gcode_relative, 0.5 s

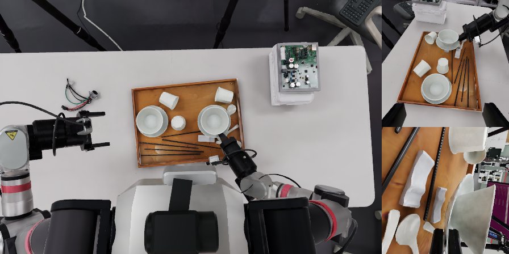R 198 -157 67, 76 44 -48, 41 25 88, 3. L 226 262 300, 10 -81 -57, -98 -17 7, 88. Camera 187 -27 1106, 5 0 -100, -2 -100 0

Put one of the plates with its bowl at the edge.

T1 G91 G1 X-115.8 Y-58.3 Z2.0 A0.1 B0.0 C-27.1 S0.0
